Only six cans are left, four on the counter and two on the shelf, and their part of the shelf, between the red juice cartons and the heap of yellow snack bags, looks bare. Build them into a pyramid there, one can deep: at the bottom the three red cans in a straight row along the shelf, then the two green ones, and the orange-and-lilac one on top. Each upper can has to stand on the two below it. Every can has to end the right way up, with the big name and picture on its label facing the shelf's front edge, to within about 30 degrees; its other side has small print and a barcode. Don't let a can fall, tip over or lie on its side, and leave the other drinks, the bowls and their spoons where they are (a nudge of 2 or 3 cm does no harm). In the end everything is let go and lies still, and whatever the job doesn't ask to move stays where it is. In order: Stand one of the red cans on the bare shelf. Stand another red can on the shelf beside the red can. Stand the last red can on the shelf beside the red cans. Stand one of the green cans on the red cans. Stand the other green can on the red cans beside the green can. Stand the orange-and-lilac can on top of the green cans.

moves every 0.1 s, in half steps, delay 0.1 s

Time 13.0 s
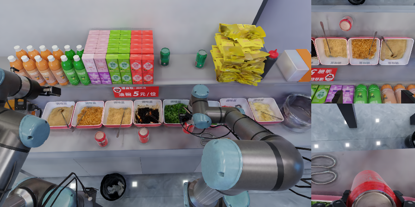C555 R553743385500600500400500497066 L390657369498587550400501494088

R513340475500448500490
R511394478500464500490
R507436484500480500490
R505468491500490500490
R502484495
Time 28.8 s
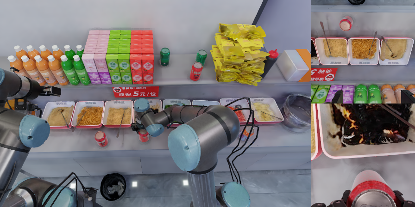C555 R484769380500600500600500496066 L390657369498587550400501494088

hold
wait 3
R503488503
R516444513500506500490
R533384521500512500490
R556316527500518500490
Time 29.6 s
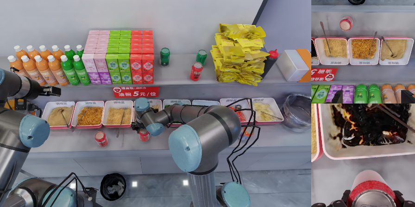C555 R485767381500600500600500495066 L390657369498587550400501494088

R580262521500524500490
R568300513500520500490
R581284497500522500490
R587284481500522500490
R589292470500520500490
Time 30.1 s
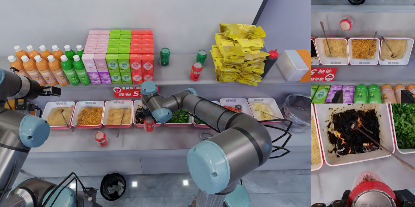C555 R495737384500600500599500485066 L390657369498587550400501494088

R578326468500518500490
R556380473500512500490
R534428482500508500490
R517462489
R508482494
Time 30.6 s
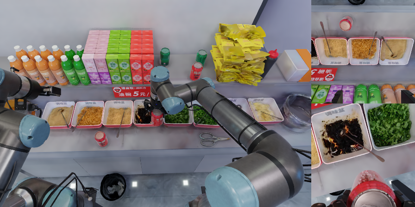C555 R505714380500600500597500477066 L390657369498587550400501494088

R503492497
R502496499
hold
hold
hold
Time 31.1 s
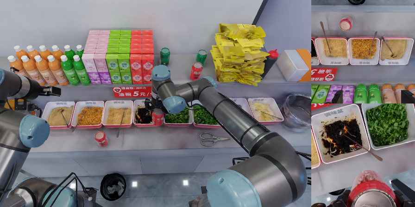C555 R506712380500600500597500476066 L390657369498587550400501494088

hold
R502498514500504500490
R508490551500518500490
R520478606500538500490
R538468670500562500490
R563462732500584500490
R557470695500572500490
R581472724500584500490
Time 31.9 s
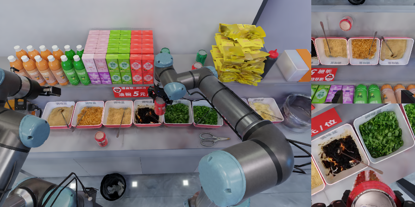C555 R509708398500600500589500455066 L390657369498587550400501494088

R607476744498592501490
R591484696498576501490
R618488713498584501490
R635496713500588500490
R612500666500570500490
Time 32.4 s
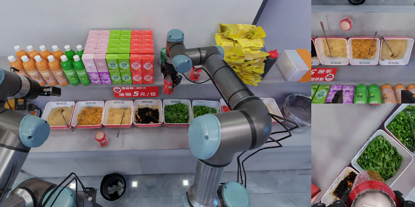C555 R523704431500600500562500421066 L390657369498587550400501494088

R621504662500570500490
R616508640500562500490
R598508613500552500490
R571508579500536500490
R545508546498522501490
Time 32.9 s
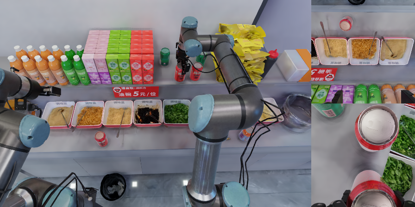C555 R540704454500600500531500405066 L390657369498587550400501494088

R523506525498512501490
R512506513
R504506505
R501506502
R500504500
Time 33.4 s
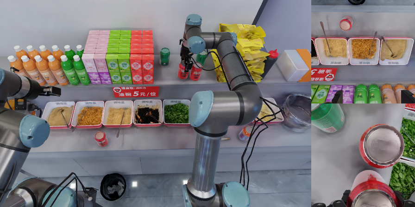C555 R545704459500600500523500403066 L390657369498587550400501494088

hold
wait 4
R504504500
R509508501
R513514501
R515516500
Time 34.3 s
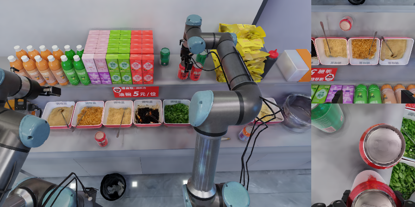C555 R545705459500600500523500403066 L390657369498587550400501494088

R512518502
R509516501
R504512500
R503510501
R502506499
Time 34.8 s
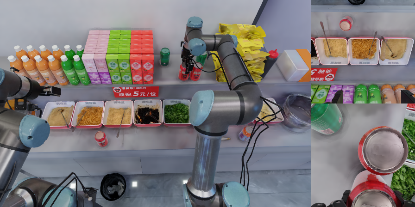C555 R546708459500600500523500403066 L390657369498587550400501494088

R502504499
hold
R501502502
R501500502502500499522
R500500500500500500522
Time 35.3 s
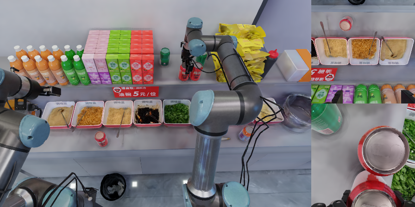C555 R547709459500600500523500403066 L390657369498587550400501494088

R500500500500500500522
R500500500500500500522
R500488500500500500519
R500478500
R500466500
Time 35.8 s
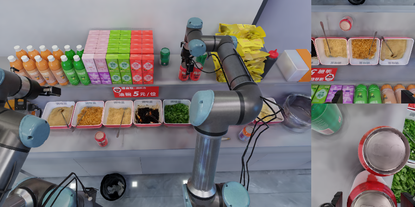C555 R547708459500600500523500403087 L390657369498587550400501494088

R500458500
R500454500
R500452500
R500452500
R500450500
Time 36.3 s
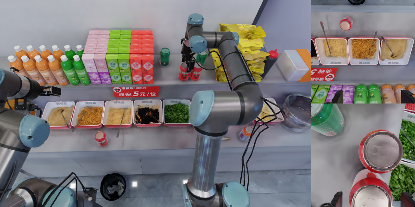C555 R547703459500600500523500403087 L390657369498587550400501494088

R500462500
R500472500
R500482500
R500490500
R500494500
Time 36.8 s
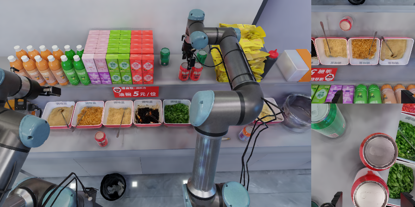C555 R547698459500600500523500403087 L390657369498587550400501494088

R500494500
R500496500
hold
hold
hold
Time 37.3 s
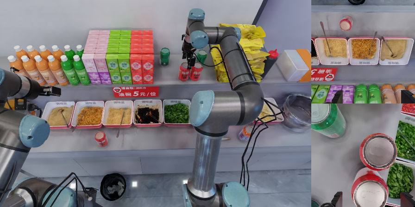C555 R547697459500600500523500403087 L390657369498587550400501494088

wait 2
R477508486
R421524450499500507500
R347546396499500513500
R283568334497500523500
R312560353497500519500
R299570317494500522500
R356552360495500515500
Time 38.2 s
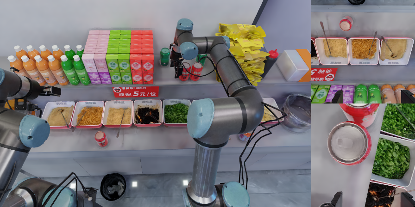C555 R525704444493600499523501403087 L390657369498587550400501494088

R358556344493500516500
R383548362495500513500
R414536397496500510500
R445524430497500508500
R469514461
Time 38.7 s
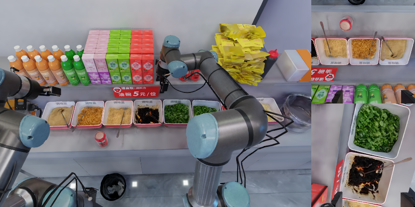C555 R506711423485599497523500403087 L390657369498587550400501494088

R485508480
R492504490
R496502495
R497502497
hold
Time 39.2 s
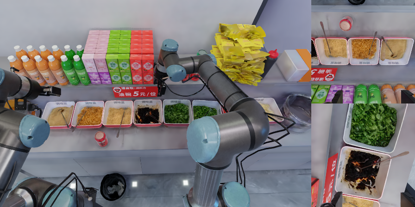C555 R503712420484599496523500403087 L390657369498587550400501494088

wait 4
R487506501
R451526501502502504500
R394556496504502509500
R326590483503504518500
R264624458504504524500
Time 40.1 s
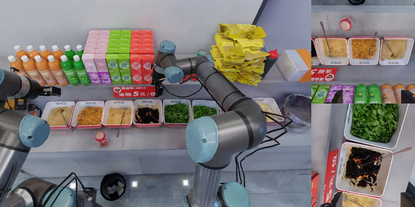C555 R497715419482598497523501403087 L390657369498587550400501494088

R299606459503504523500
R266624432500502526500
R327592443498502520500
R291612408495500526500
R263630370492500529500
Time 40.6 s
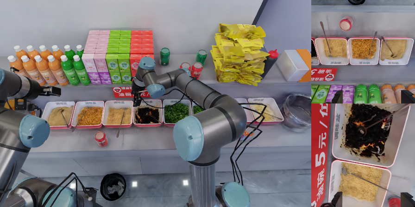C555 R465731413470595499521505402087 L390657369498587550400501494088

R305608388493500525500
R288620354490498528500
R350588387492498518500
R341594360489498522500
R345596345488498522500
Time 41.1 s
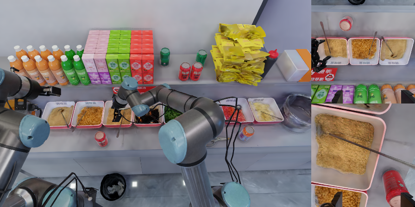C555 R435747395458590495520504402087 L390657369498587550400501494088

R354592339487496521500
R383576362488496518500
R422554400492498512500
R455534438494498507500
R477520466
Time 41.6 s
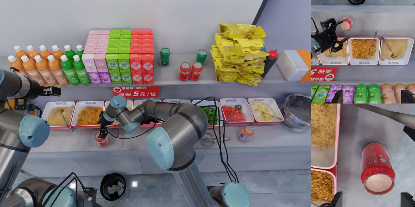C555 R416759375449585490521501402087 L390657369498587550400501494088

R491512482
R497508493
R498506496
R499504498
hold
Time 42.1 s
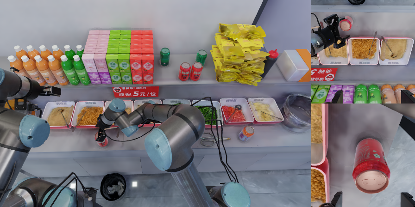C555 R414760372448585489522500402087 L390657369498587550400501494088

hold
hold
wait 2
R504510500504500488500
R509520501506500474500
R511530500508500462500
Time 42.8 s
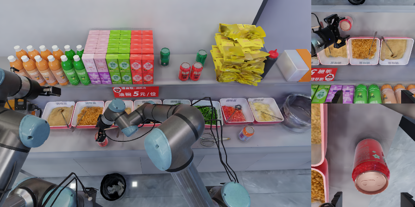C555 R414761372449585489522500402087 L390657369498587550400501494088

R513538501510500455500
R513540501512500450500
R513542501512500450500
R512532502509500459500
R512530502508500462500
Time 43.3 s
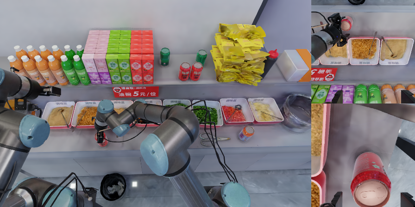C555 R415767372470595493522500402087 L390657369498587550400501494088

R510528503509500464500
R509526501508500466500
R507526501508500466500
R507526501508500466500
R506522500506500472500
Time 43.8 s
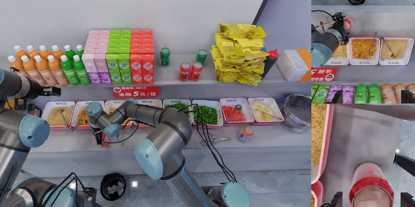C555 R417771373489599497522500402087 L390657369498587550400501494088

R504520500504500479500
R504520500503500486500
R503514501503500490500
R502510499
R502506499
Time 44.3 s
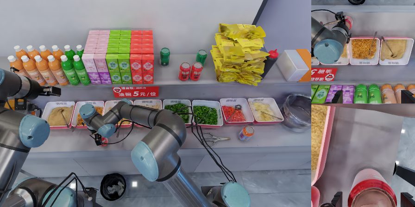C555 R417774373499600499522500402087 L390657369498587550400501494088

R500504500502500499461
R500502500500500500461
R500502500500500500461
hold
R500502500500500500471
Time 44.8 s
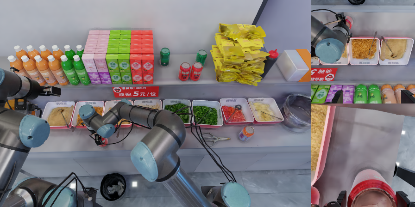C555 R417774373500600500522500402071 L390657369498587550400501494088

R502498499500500500482
R502488499500500500482
R502480499500500500482
R502468499
R500458500
R498462501
R496470502
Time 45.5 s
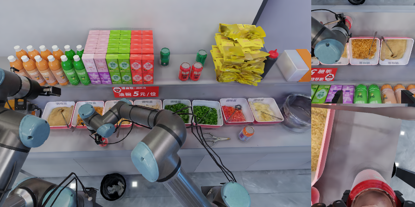C555 R418772372501600500522499402066 L390657369498587550400501494088

R498478501
R498484501
R499488503
R499490503
R499492503
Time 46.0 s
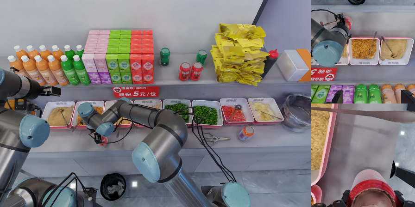C555 R418770372500600500522500402066 L390657369498587550400501494088

R499494503
R499496503
hold
hold
hold
